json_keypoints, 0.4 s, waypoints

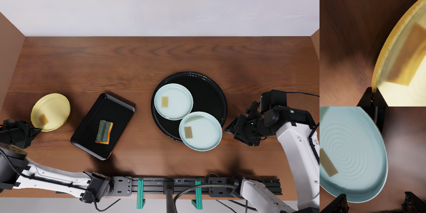R 196 -230 135, 6 32 -94, -50 -81 -31, 41. L 223 577 35, 41 -18 -90, 85 -30 44, 2. Camera 63 32 797, 34 1 -94, 1 -100 -1
{"right": {"points": [188.3, -268.4, 248.7, 210.9, -205.1, 144.8, 180.2, -254.6, 125.9]}, "left": {"points": [173.9, 598.3, 142.9, 232.1, 573.7, 40.3, 213.6, 580.2, 30.6]}}

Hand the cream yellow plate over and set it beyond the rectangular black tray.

{"right": {"points": [184.7, -268.6, 230.5, 201.4, -205.9, 124.9, 169.2, -256.5, 108.1]}, "left": {"points": [172.7, 604.0, 126.5, 229.1, 581.1, 22.6, 212.0, 587.1, 14.0]}}
